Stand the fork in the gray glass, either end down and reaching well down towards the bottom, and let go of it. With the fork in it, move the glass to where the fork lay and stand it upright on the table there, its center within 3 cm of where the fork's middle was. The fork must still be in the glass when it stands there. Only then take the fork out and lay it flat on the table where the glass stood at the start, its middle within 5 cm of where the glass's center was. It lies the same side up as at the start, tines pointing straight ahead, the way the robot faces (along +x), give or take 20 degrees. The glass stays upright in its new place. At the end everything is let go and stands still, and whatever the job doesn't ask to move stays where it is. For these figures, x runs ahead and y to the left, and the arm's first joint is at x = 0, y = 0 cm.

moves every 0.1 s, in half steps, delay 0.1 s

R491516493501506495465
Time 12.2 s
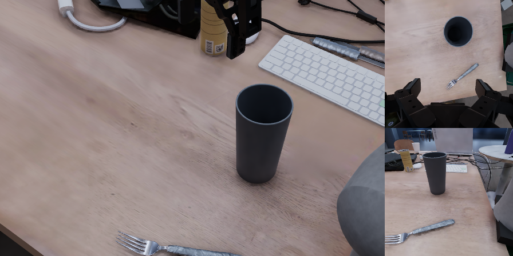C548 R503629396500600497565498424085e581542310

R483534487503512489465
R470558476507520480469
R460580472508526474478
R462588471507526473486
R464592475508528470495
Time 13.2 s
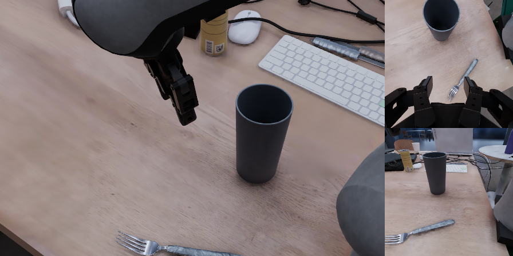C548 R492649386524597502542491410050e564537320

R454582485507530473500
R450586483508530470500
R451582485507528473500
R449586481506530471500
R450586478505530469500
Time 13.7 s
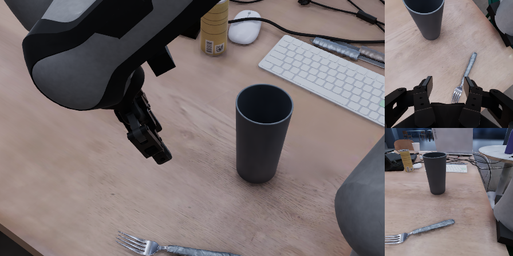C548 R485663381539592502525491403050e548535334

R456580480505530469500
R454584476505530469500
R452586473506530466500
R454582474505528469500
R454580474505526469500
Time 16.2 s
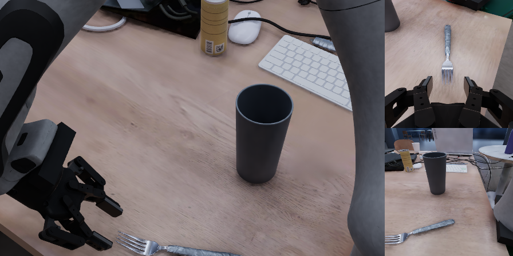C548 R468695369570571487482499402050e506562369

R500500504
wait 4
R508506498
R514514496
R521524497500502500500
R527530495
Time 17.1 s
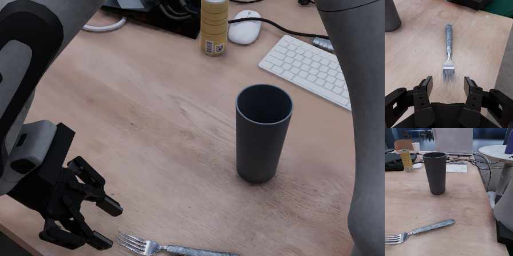C548 R468695369570570488483500402050e505563369

R527534495
R522532494
R519530493
R513522495
R513520495
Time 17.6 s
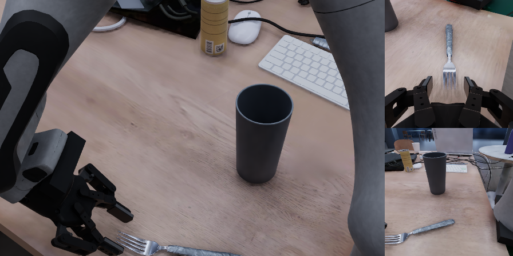C548 R471699369571569487482500402050e504565370

R513520495501502506500
R516522495501502506500
R516520495
R511516496
R509512495
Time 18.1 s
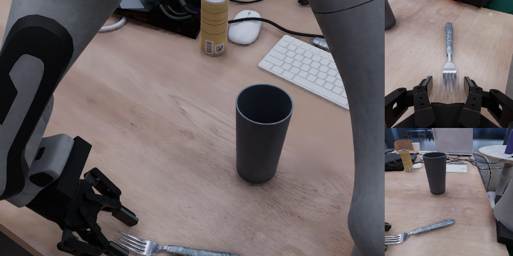C548 R473701369571569487482500402050e504565370

R504510495
R505510497
R505510497
R505508497
R506502499
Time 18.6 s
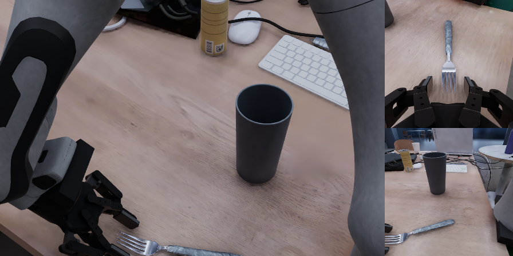C548 R473703368570570487481500402050e504565370

R504498500
R504498500
R504498500
hold
hold
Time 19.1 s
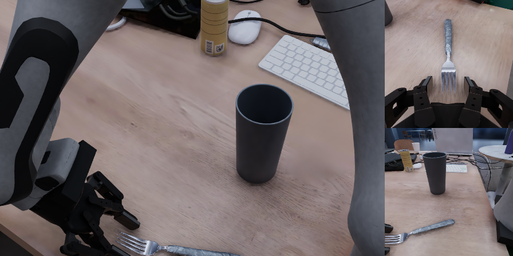C548 R473703368569571487481500402050e505564370

hold
hold
hold
hold
hold
R499498498499500498460
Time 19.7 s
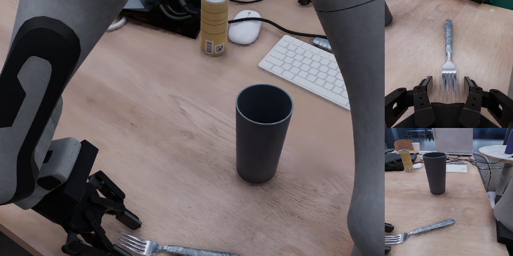C548 R474703368569571487481500402050e505564370

R499498498499500498460
R501500502499500498460
R502502503499500498463
R502502503499500498472
R499500503499500498478
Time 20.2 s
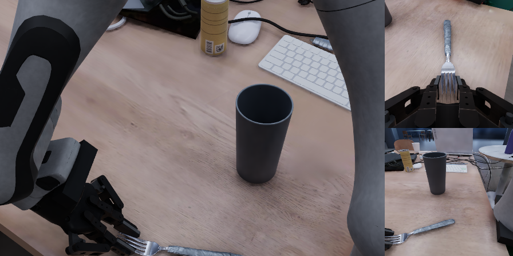C548 R474702368569571487481500402022e506563370

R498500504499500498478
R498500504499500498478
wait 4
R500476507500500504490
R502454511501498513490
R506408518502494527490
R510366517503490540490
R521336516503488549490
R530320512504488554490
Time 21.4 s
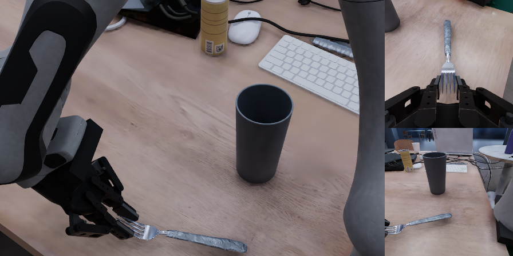C548 R473693372562578488483499402022e514555365

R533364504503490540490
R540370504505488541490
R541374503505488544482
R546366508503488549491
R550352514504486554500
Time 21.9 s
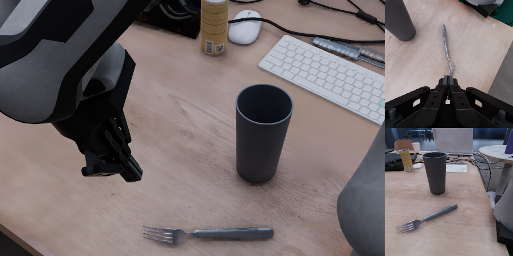C548 R478667375542590492488497401001e538537344

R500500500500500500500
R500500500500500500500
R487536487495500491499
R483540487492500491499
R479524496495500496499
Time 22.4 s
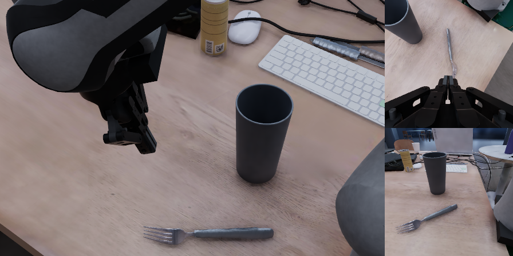C548 R483658376534594494490497401001e552535330

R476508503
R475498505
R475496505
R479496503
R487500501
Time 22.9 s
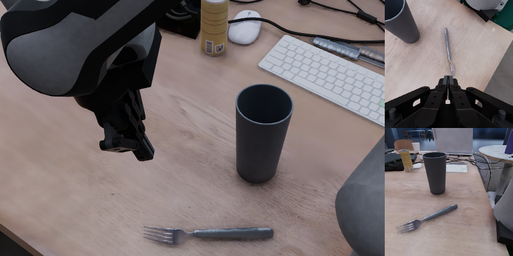C548 R481659376535594493490496401001e549535333

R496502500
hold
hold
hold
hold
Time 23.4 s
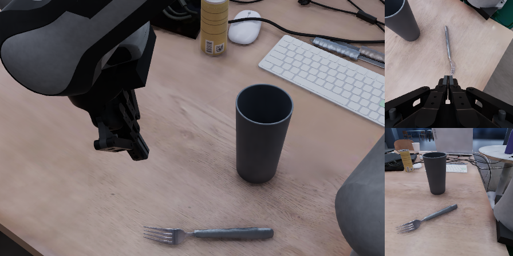C548 R480660376534594493490496401001e548535334

hold
R516520495501498495540
R532540491501494490540
R547562486503492485540
R559578482501492481537
R565586480501490481529
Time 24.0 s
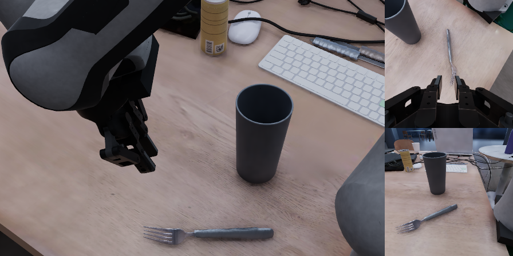C548 R483664376539592495493498400025e546535336

R554570482501492486520
R553568483501492486512
R555568484502492483500
R562574482503490482500
R551564484501492486500
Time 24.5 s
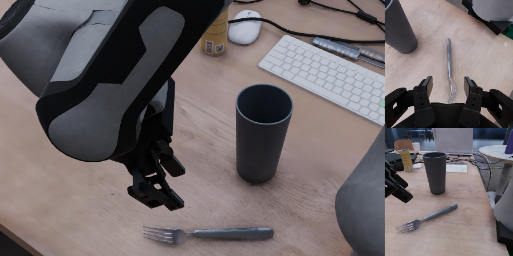C548 R493677373550587499499499400050e540537342

R552568481501494486500
R554570482500494484500
R557572483502492483500
R548562483501494486500
R543556486499496491500
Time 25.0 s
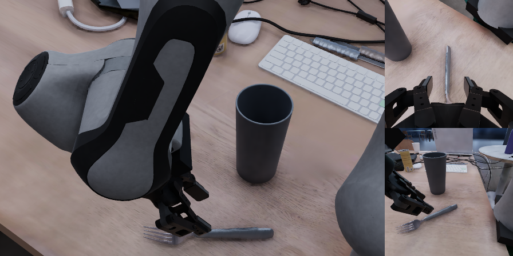C548 R502689371558581503505500400050e533540351

R536548490499498494500
R535540496
R533534497501500495500
R531530498
R526522496
